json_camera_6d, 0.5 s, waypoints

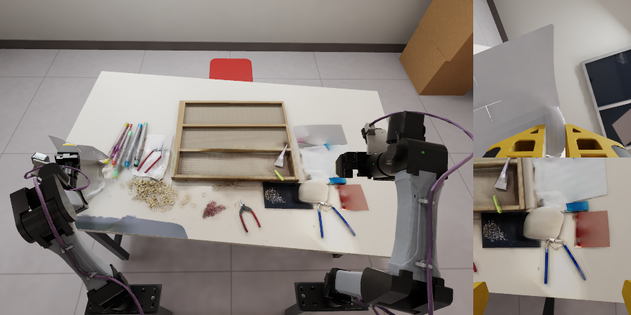R 333 30 745, -4 12 99, 100 4 4, 93. L -579 -34 956, -29 -78 56, 33 -63 -70, 9. Camera 932, 2 -55 -83
{"right": {"position": [0.333, 0.030, 0.745], "rotation": [0.031, -0.992, 0.125, 0.999, 0.036, 0.037], "gripper": 0.093}, "left": {"position": [-0.579, -0.034, 0.956], "rotation": [-0.899, 0.015, -0.438, 0.332, -0.630, -0.702], "gripper": 0.009}}

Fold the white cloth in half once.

{"right": {"position": [0.333, 0.030, 0.745], "rotation": [0.031, -0.992, 0.124, 0.999, 0.036, 0.038], "gripper": 0.093}, "left": {"position": [-0.574, 0.004, 0.939], "rotation": [-0.831, 0.157, -0.533, 0.297, -0.685, -0.665], "gripper": 0.006}}
